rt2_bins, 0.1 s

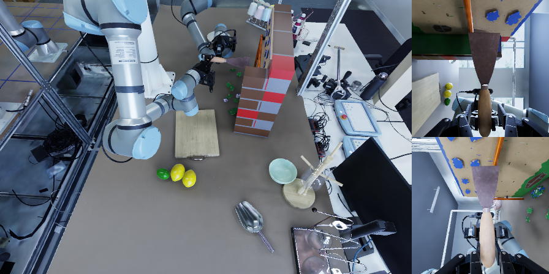R 394 -138 320, 46 89 -3, -1 -3 -100, 30. L 426 -123 318, -2 -100 4, 1 4 100, 54. Camera 420 -1129 1000, -3 58 -82, 100 6 1

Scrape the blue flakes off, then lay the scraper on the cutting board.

0 130 126 128 116 127 126 254 128 151 129 128 128 132 95
